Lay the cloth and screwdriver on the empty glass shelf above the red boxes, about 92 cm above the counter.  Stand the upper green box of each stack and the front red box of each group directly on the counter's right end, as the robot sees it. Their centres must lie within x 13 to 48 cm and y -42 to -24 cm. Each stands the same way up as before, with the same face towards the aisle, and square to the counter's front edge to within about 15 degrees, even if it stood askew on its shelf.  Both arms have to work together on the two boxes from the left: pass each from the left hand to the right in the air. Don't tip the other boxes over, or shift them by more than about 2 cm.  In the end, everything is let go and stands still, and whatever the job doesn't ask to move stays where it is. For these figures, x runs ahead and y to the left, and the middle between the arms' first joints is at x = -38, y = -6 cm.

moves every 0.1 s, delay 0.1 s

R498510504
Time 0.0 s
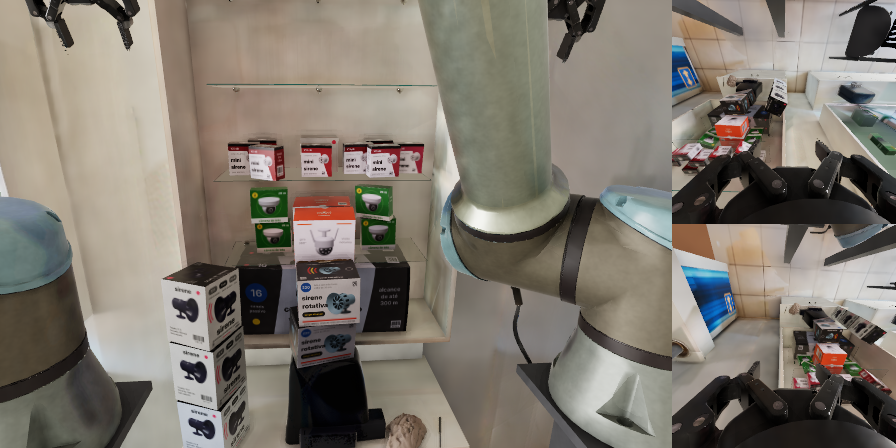C516 R589473431495590544400498492088 L408471420498589546400502493087

R495520508501501500500
R490541515502501500500
R487553520503502500500
R484565524503501500500
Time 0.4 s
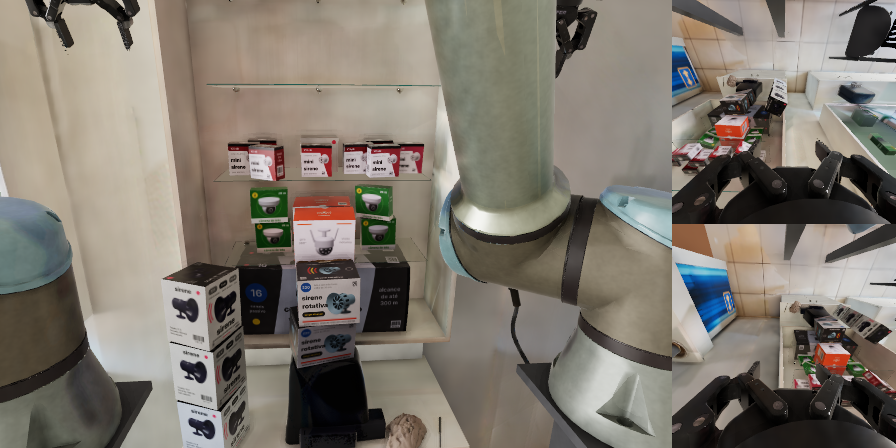C516 R587483435496589546400499493088 L408471420498589546400502493087

R484568525503502500500
R483571525503502500500
R483571525503502500500
R483571524503502500500
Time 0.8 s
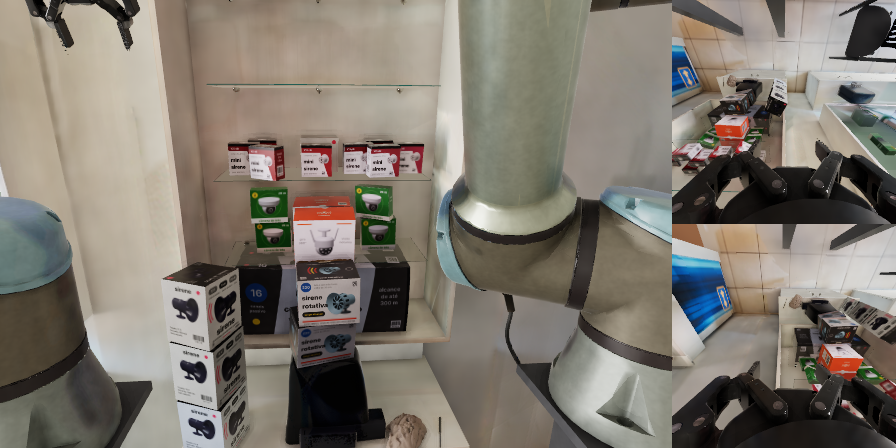C516 R581507444497587550400499495088 L408471420498589546400502493087

R484571523503502500500
R485572520504502500500
R485572519504502500500
R486572516504502500500
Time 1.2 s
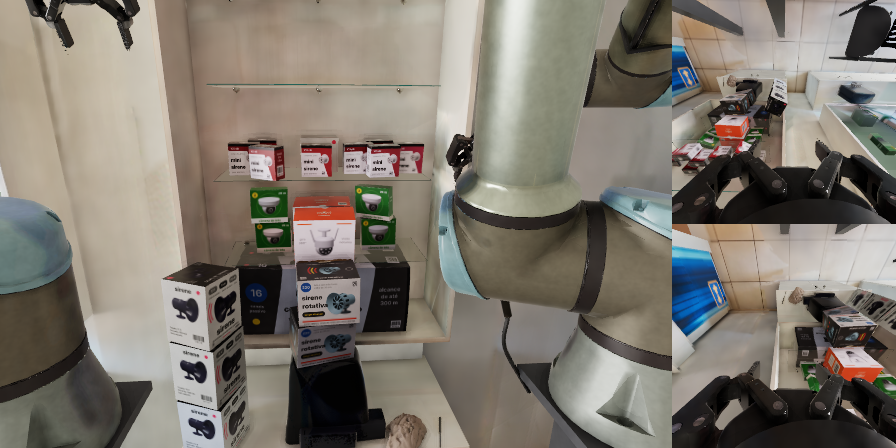C516 R576533453499584554400500498088 L408471420498589546400502493087

R486571515503502500500
R487570512503502500500
R487570510503502500500
R488572508504502500500
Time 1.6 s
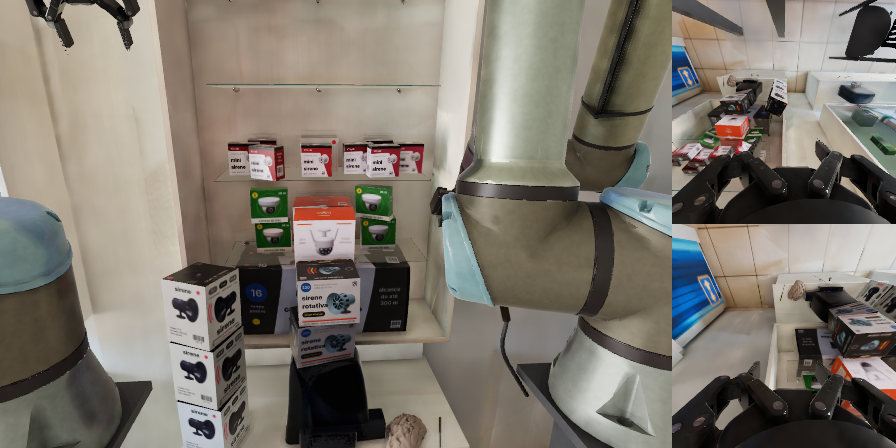C516 R571559458500581558400500500088 L408471420498589546400502493087

R488574507504501500500
R489575505504502500500
R489574504504502500500
R490575502504502500500
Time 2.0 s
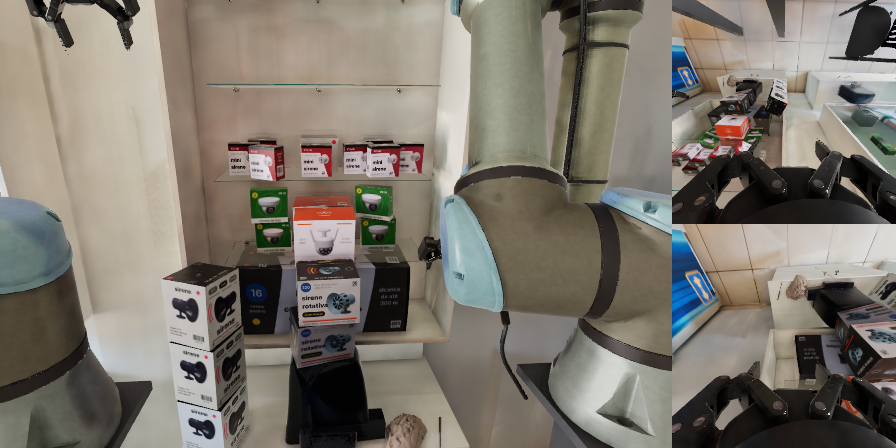C516 R567585461502578562400500503088 L408471420498589546400502493087

R490576501504501500500
R491576498504502500500
R491576497505502500500
R491576495505502500500
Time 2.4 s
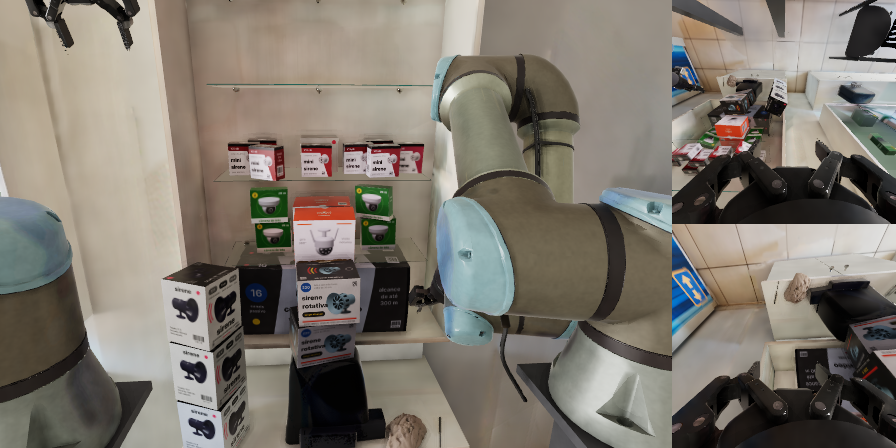C516 R564613461504575566400500505088 L408471420498589546400502493087

R492577495505502500500
R492577494504502500500
R492577495505502500500
R492576494505502500500
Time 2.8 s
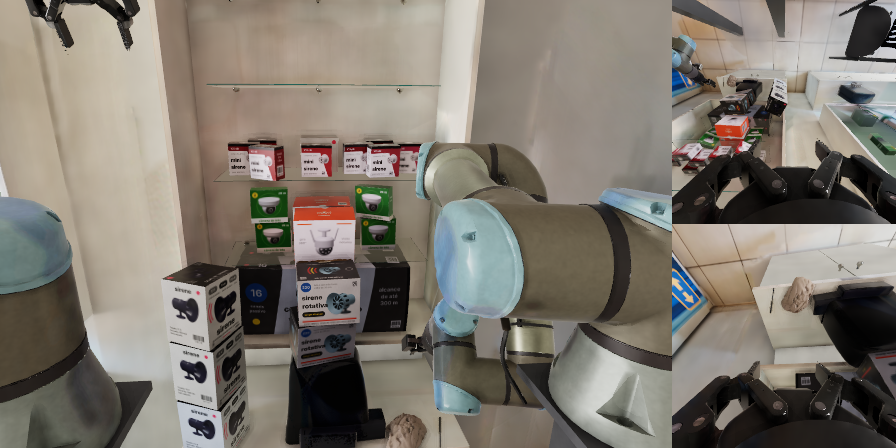C516 R561640460506570571400500508088 L408471420498589546400502493087

R492576494505502500500
R490576494504502500500
R488576495504501500500
R486570496
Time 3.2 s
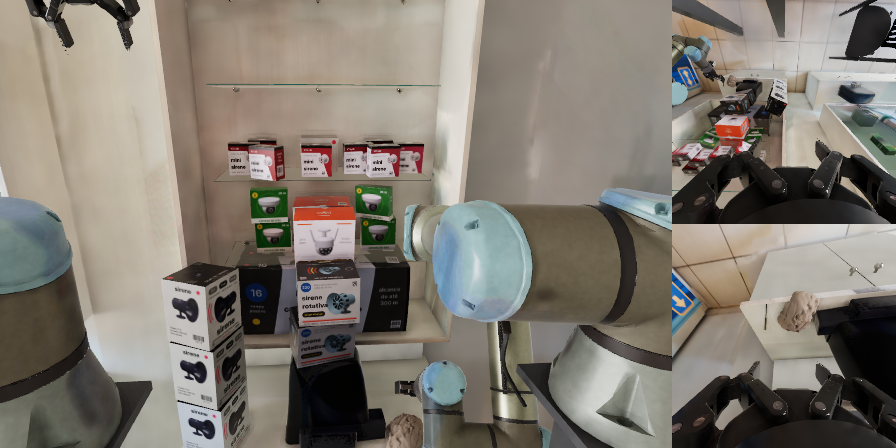C516 R558668458507566575401500510088 L408471420498589546400502493087

R485564496501501500500
R486547497
R489534498
R495515499
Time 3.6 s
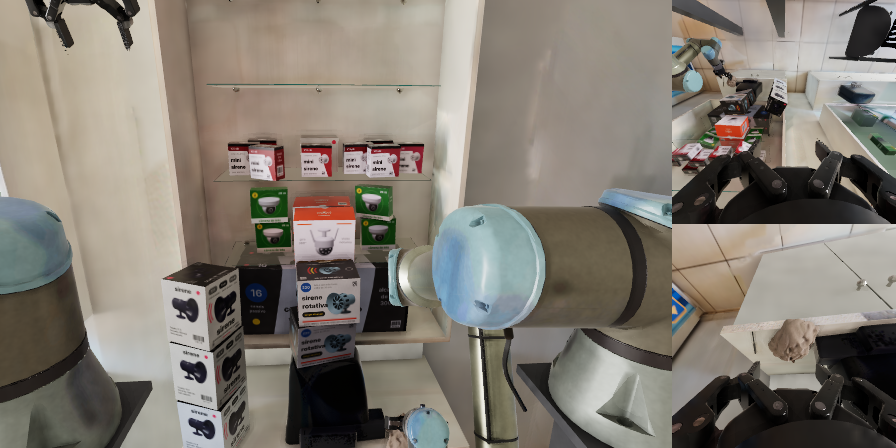C516 R553689457508565576401500511088 L408471420498589546400502493087

R498507499
hold
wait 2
R501502506497496500500
R503503513494493499500
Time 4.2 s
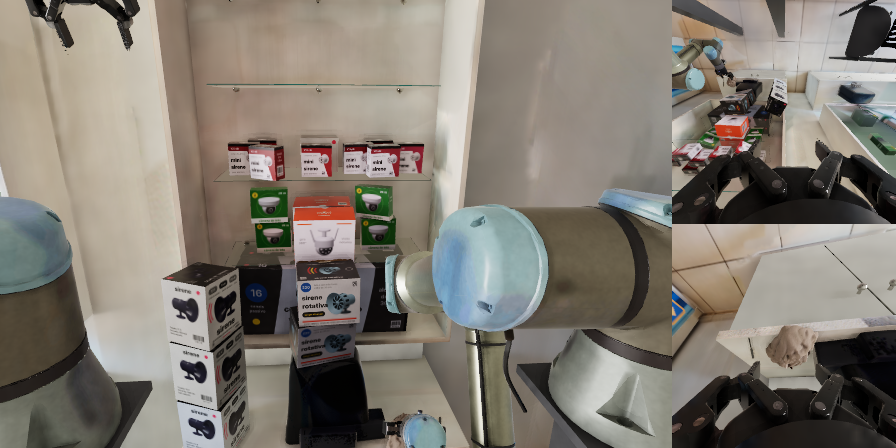C516 R552692457508565576401500511088 L408471420498589546400502493087

R506504525488488499500
R507505532485485499500
R507506533484484500500
R506508529487486500500
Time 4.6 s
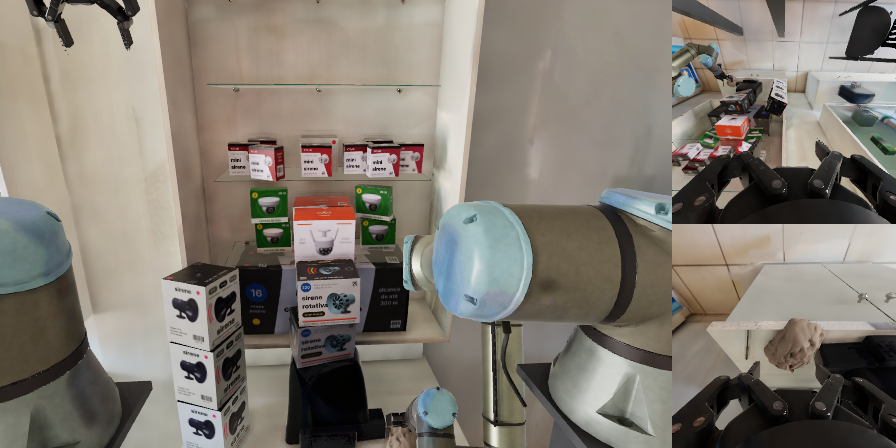C516 R554694465498576565400501495088 L408471420498589546400502493087

R503511521492492500500
R502514516496496500500
R500517511
R499520508
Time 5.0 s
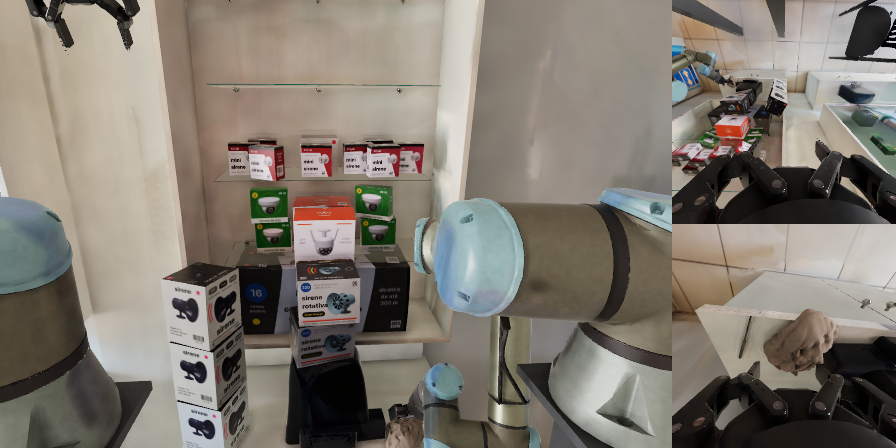C516 R555698473491582557401500485088 L408471420498589546400502493087

R499520507
R499520505
R499513501499500499460
R500508498498500499460
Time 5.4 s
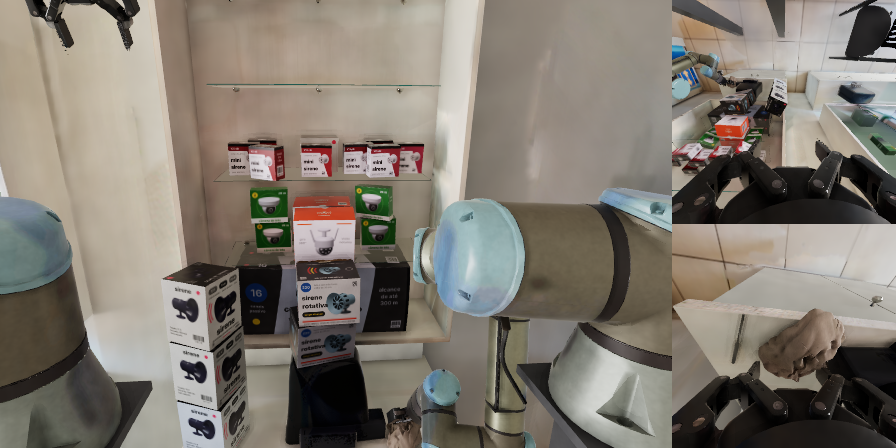C516 R554704476491581558401500485088 L408471420498589546400502493087

R500500500500500500500
R500500500500500500512
R500492495500500500512
R500499497500500500519
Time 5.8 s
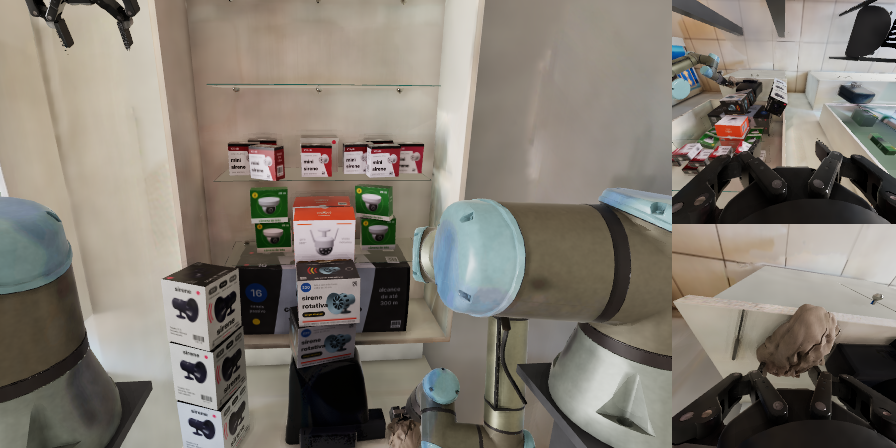C516 R554703477491581558401500485071 L408471420498589546400502493087

R500499498500500500514
R500501502
hold
hold
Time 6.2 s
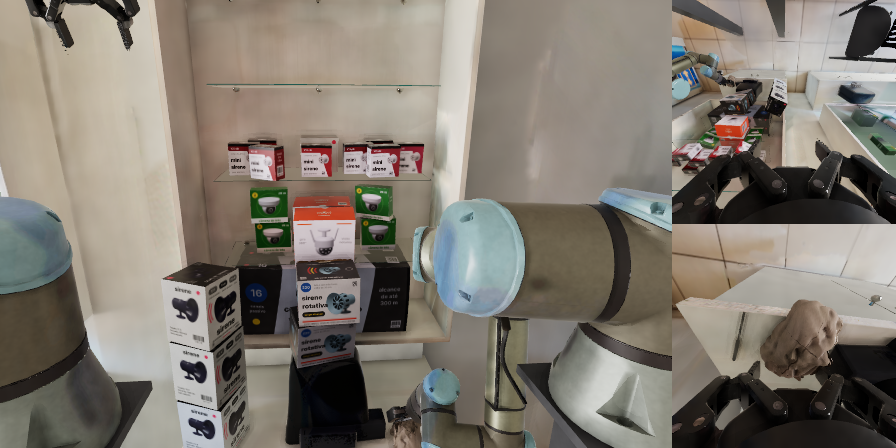C516 R554702476491581558401500485087 L408471420498589546400502493087

hold
hold
hold
hold
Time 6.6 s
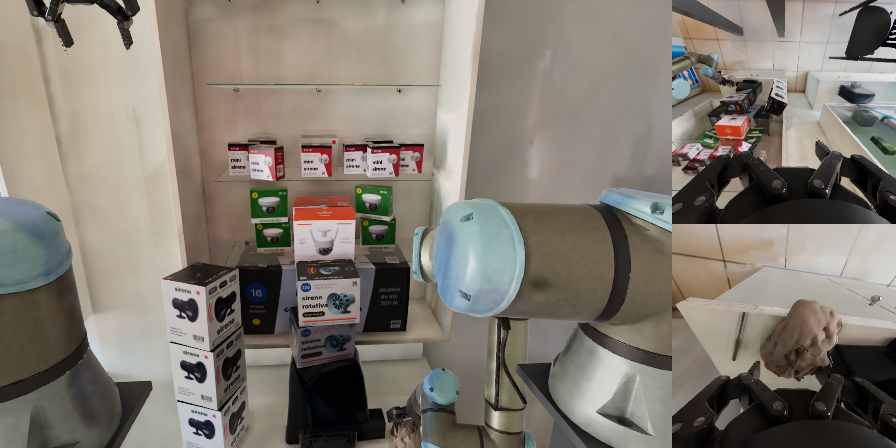C516 R554702476491581558401500485087 L408471420498589546400502493087

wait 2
R501492496
R501484492
R502479487502502500500
R501479485503503500500
R500487483507508501500
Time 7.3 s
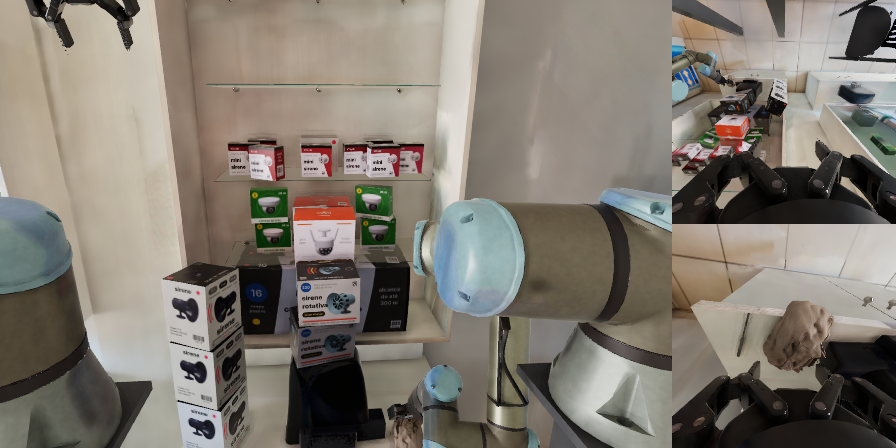C516 R554697473492580559401500486087 L408471420498589546400502493087

R497493482510512501500
R495499481513515501500
R495500480512515500500
R496500483510512500500
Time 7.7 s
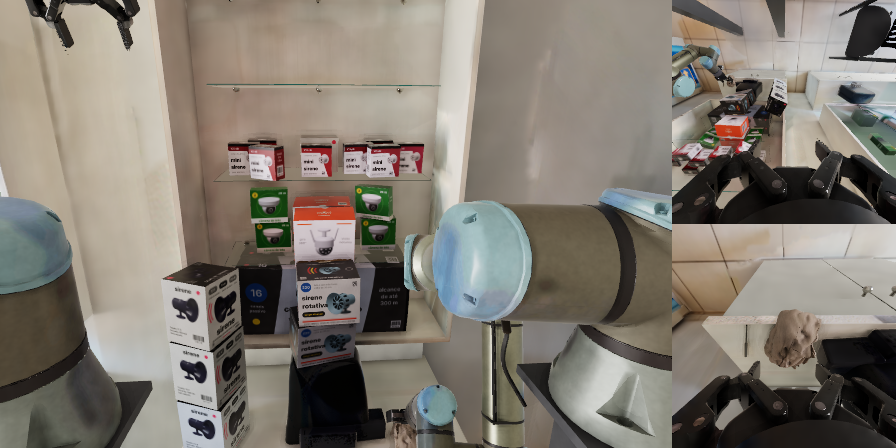C516 R554694466501572570400500501087 L408471420498589546400502493087

R497501487508509500500
R499500493504504500500
R499501497
hold
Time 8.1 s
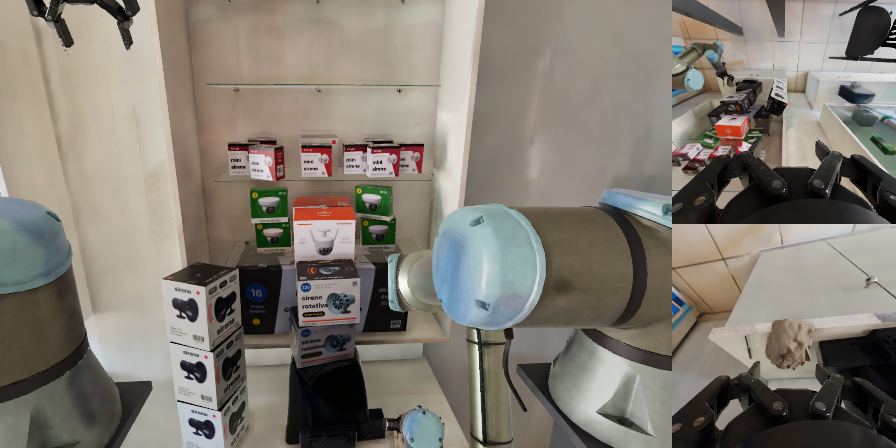C516 R553694462508565575401500511087 L408471420498589546400502493087

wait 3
R500501501
hold
R500502501
R500503500
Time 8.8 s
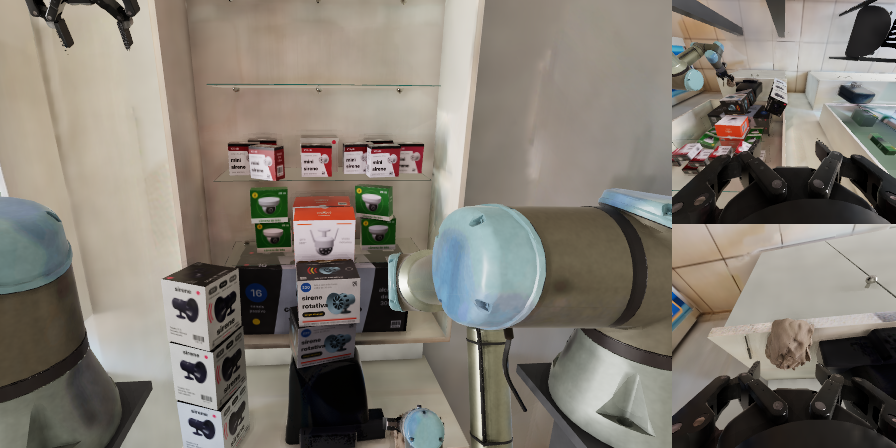C516 R553694463508565575401500511087 L408471420498589546400502493087

R500504500
R500504500
R500504500
R500503501
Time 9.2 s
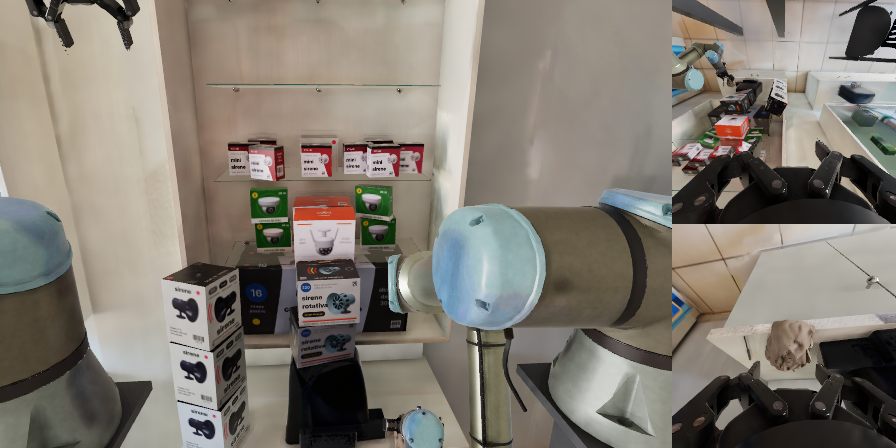C516 R553695463508565575401500511087 L408471420498589546400502493087

R501503501
R501503501
R501503501500499500500
R500503501
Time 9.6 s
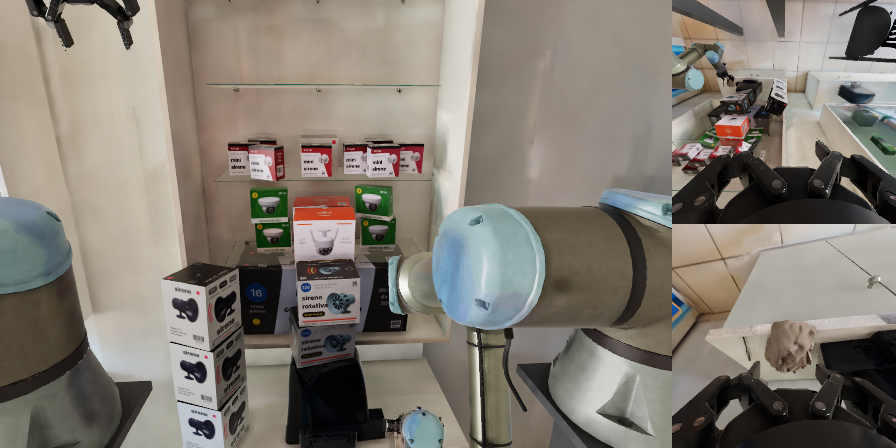C516 R553696464508565575401500511087 L408471420498589546400502493087

R500503500
R500503500
R500504500
R500504501
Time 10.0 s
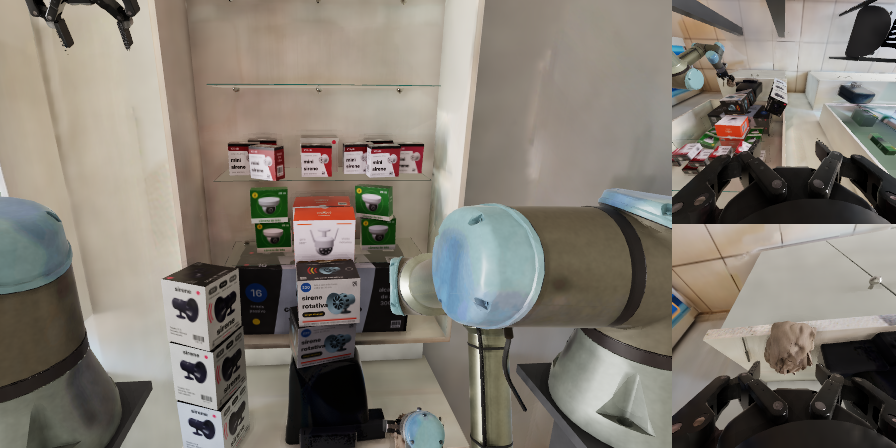C516 R553697464507565575400500510087 L408471420498589546400502493087

R500503501
R500503501
R500503500500499500500
R500504500
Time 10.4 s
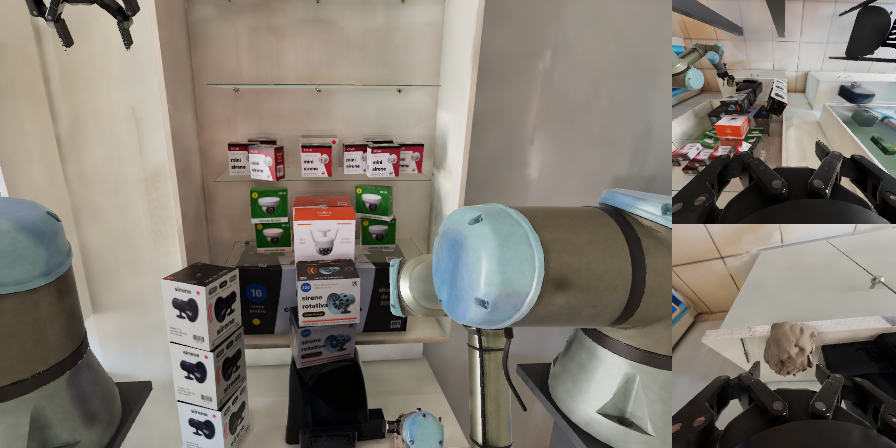C516 R553698465507565575400500510087 L408471420498589546400502493087

R501503500
R501503501
R501503501
R500504501
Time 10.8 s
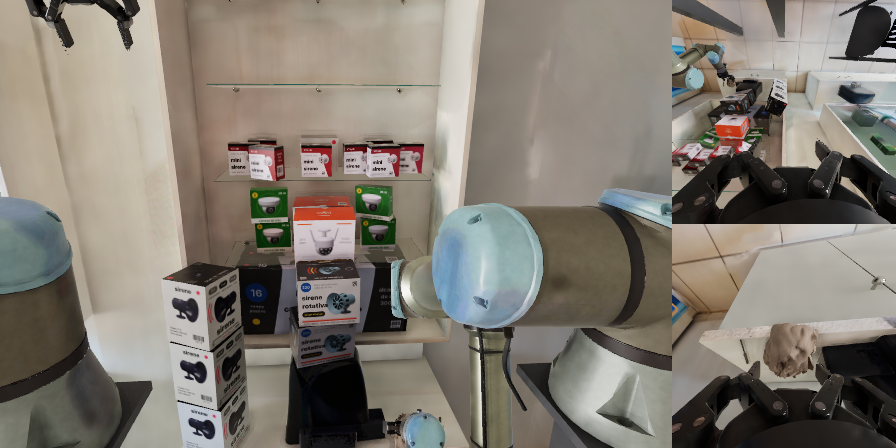C516 R553699465507565575400500509087 L408471420498589546400502493087

R500503501
R500503500
R500503500500499500500
R500503500
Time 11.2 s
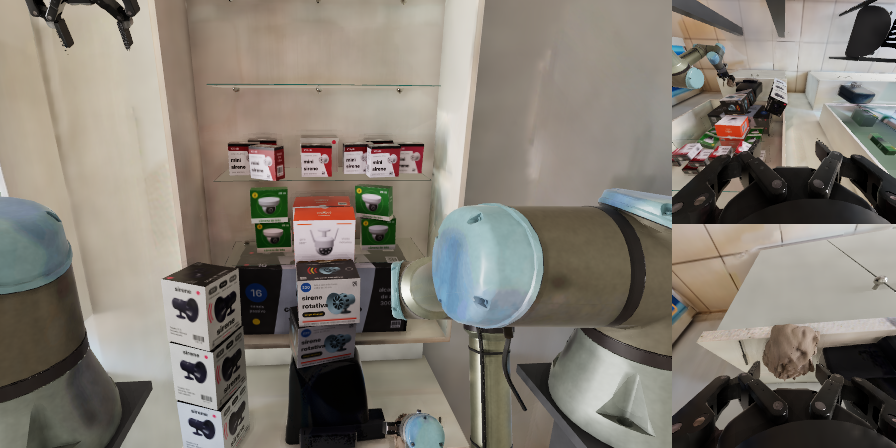C516 R553700465507565575400500509087 L408471420498589546400502493087

R501503501
R501503501
R501504501
R500503501
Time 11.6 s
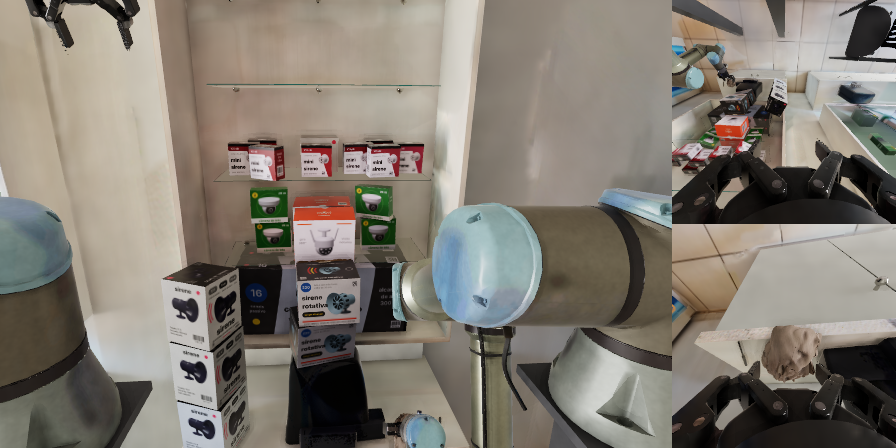C516 R553700466506565576400500508087 L408471420498589546400502493087

R500503501
R500503500
R501504500500499500500
R501503500
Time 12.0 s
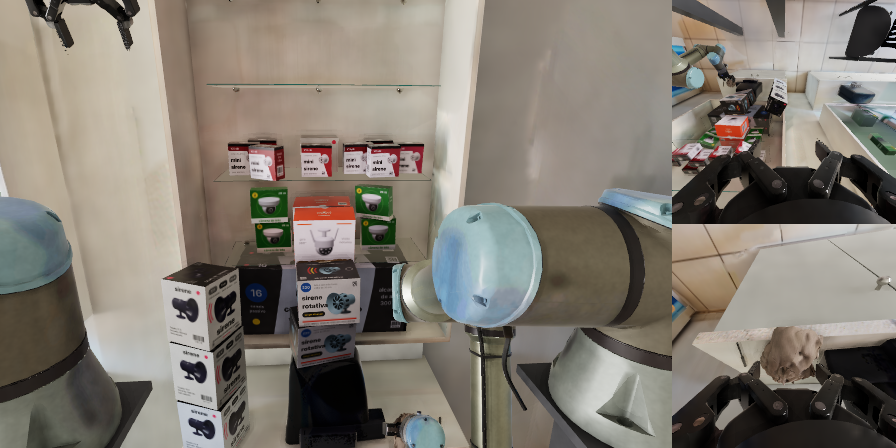C516 R553701466506565576400500508087 L408471420498589546400502493087

R501503501
R500502501
R500503501
R500503500
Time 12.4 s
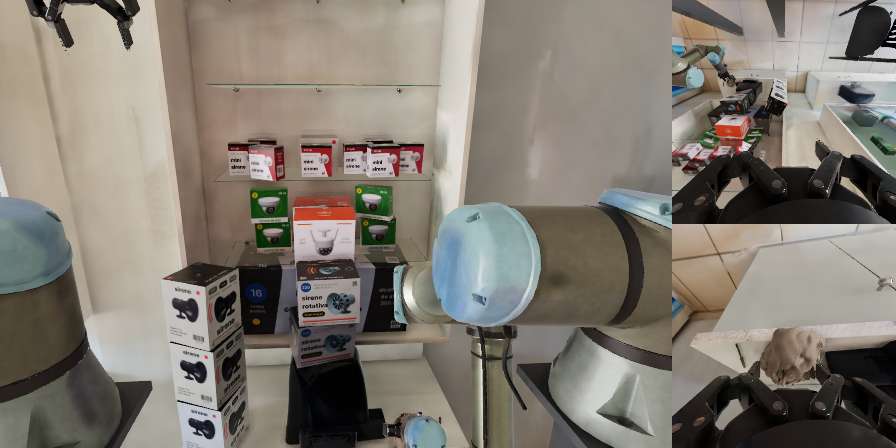C516 R553702467505565576400500507087 L408471420498589546400502493087

R500504500
R500503500
R500503501499499500500
R500503501
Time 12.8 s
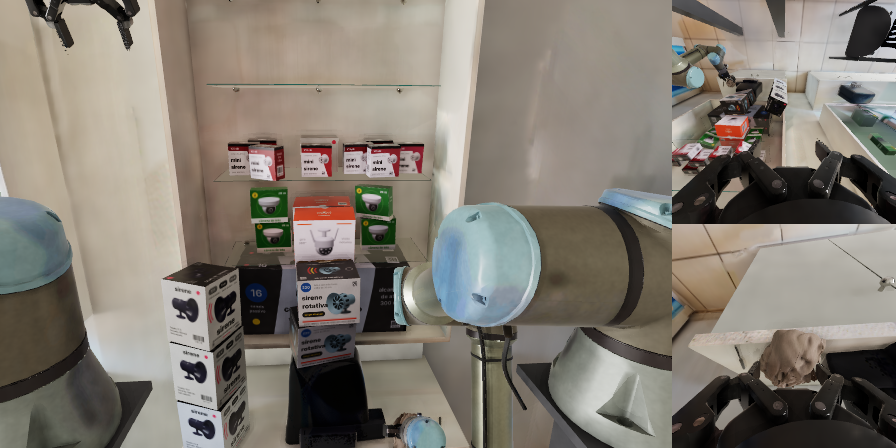C516 R553703467505565576400500507087 L408471420498589546400502493087

R501503501
R501502502
R501503501
R500504501
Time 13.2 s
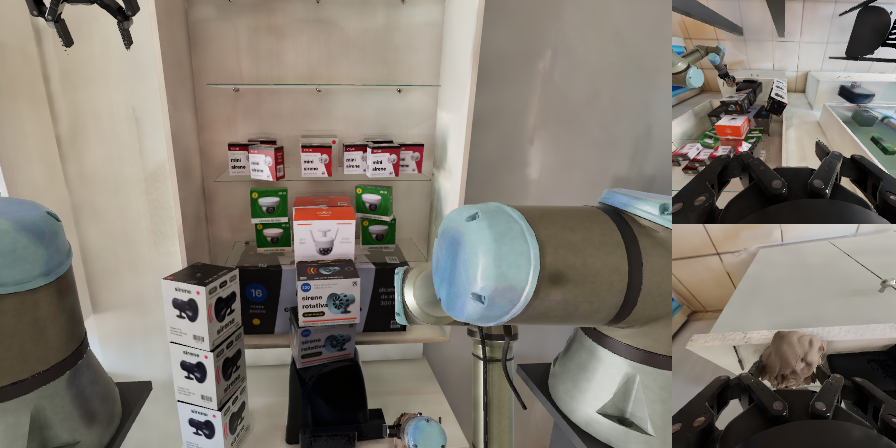C516 R553704468505566575400500506087 L408471420498589546400502493087

R500503500
R500502500
hold
hold
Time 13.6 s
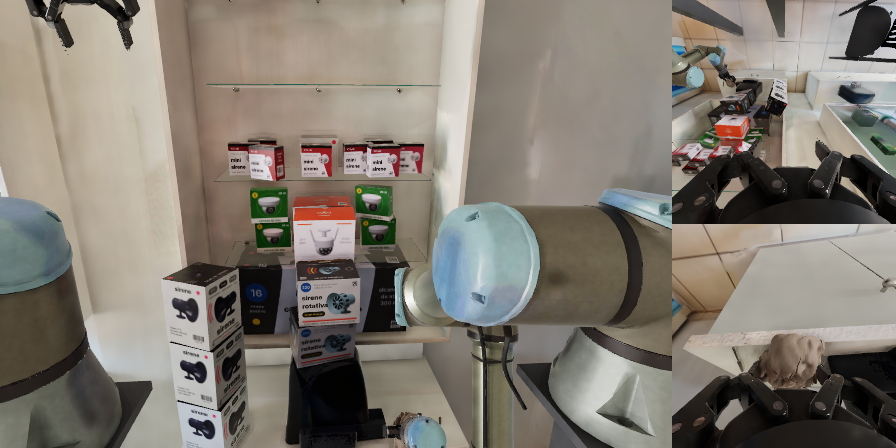C516 R553704468505566575400500506087 L408471420498589546400502493087

hold
hold
hold
R500500499500499500460
R500500499500499500460
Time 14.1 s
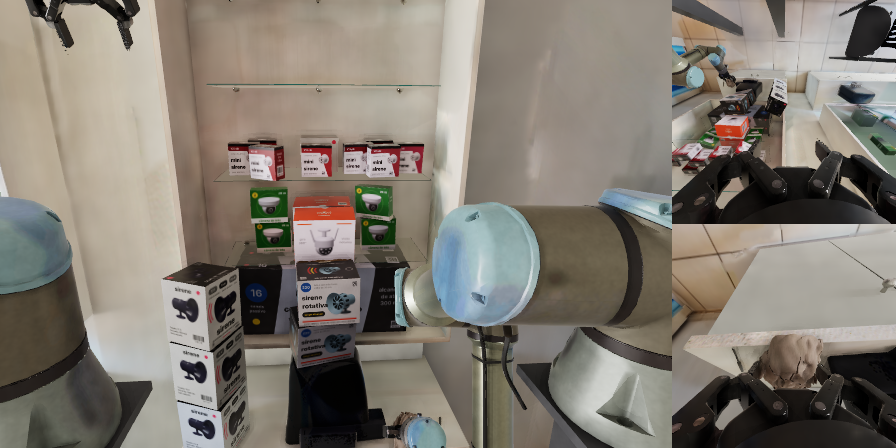C516 R553705468505566575400500506087 L408471420498589546400502493087

R500499500500500500460
R501500500500500500460
R501500499500500500460
R501500499500500500460
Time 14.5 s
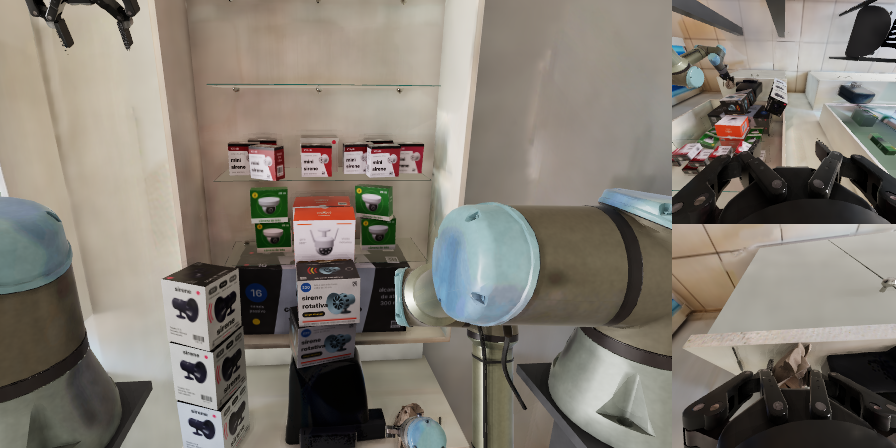C516 R553704468504565576400500506047 L408471420498589546400502493087

R502491496500500500460
R503483493500500500462
R503476492500500500462
R503477494500500500462
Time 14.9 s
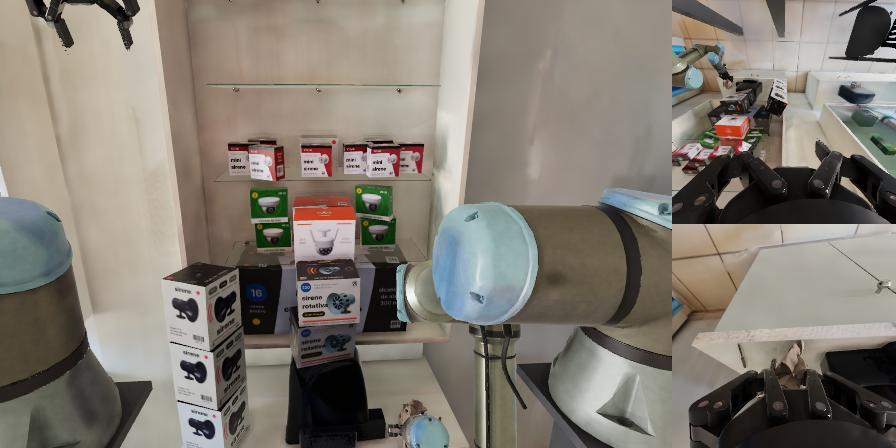C516 R553701466504566575400500506038 L408471420498589546400502493087

R502485497
R501493500
R500498502
R500498502
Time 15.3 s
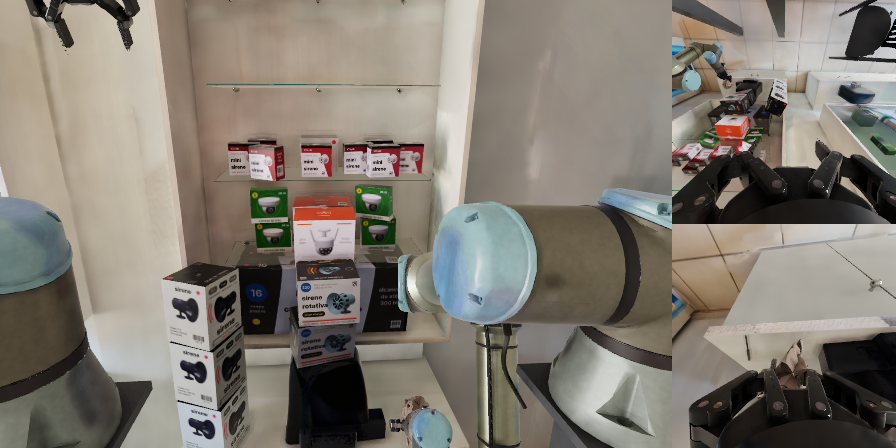C516 R554696464504566575400500506038 L408471420498589546400502493087

R500498502
hold
hold
hold
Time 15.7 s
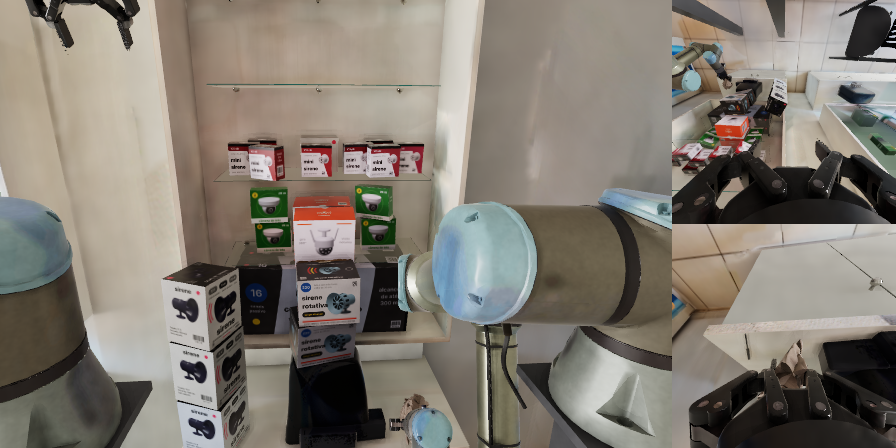C516 R554696465504566575400500506038 L408471420498589546400502493087

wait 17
R501490500
R502479500
R503458500
R504445501
R503431501
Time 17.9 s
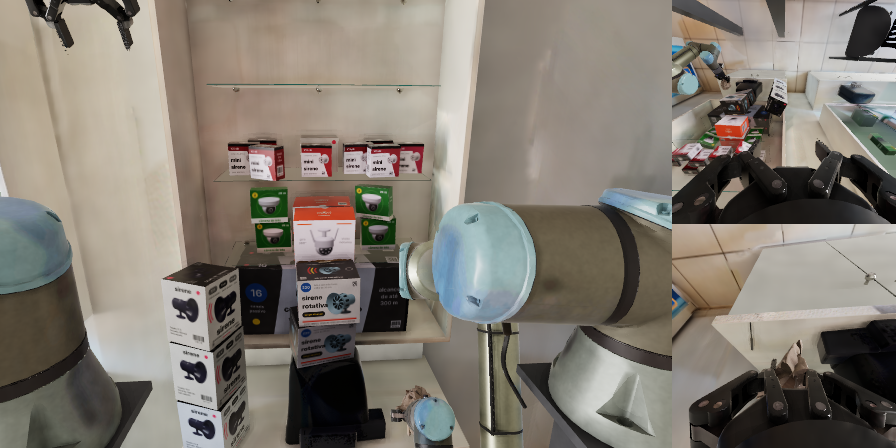C516 R555686465504566575400500506038 L408471420498589546400502493087

R502428501500499500490
R499425500499497500490
R498426501499496500490
R495425501499496500490
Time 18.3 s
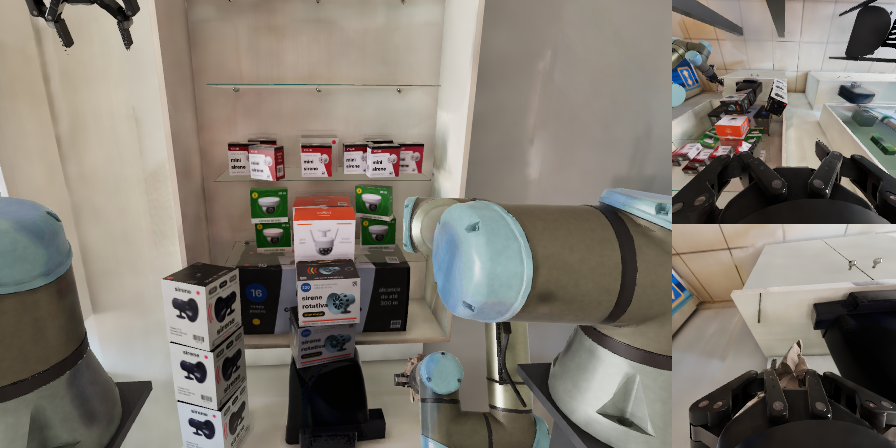C516 R555660465503566575400500504038 L408471420498589546400502493087

R495425501499496500490
R494425500499496500490
R494425500498496500490
R494425501499496500490
